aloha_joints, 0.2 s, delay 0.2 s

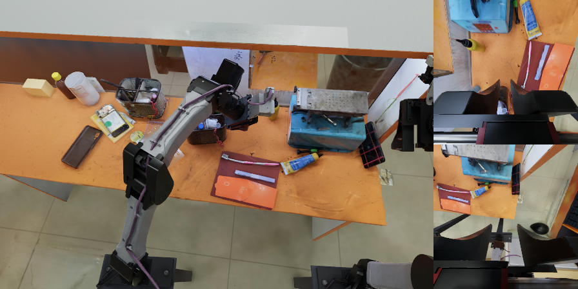R joints -12 87 113 -88 -6 -12, 280 -358 319, 47 0 -88, 2 -100 1, 62. L joints -30 134 130 -61 29 57, 437 -4 136, 8 -61 -79, -99 2 -11, 25. Camera -2 4 854, 45 10 -89, 6 -99 -8
[-0.522, 2.336, 2.264, -1.057, 0.510, 0.991, 0.29, -0.204, 1.522, 1.978, -1.543, -0.103, -0.201, 0.71]

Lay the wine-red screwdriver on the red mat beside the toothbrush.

[-0.385, 2.259, 2.148, -0.966, 0.733, 1.093, 0.30, -0.204, 1.522, 1.978, -1.543, -0.103, -0.201, 0.70]
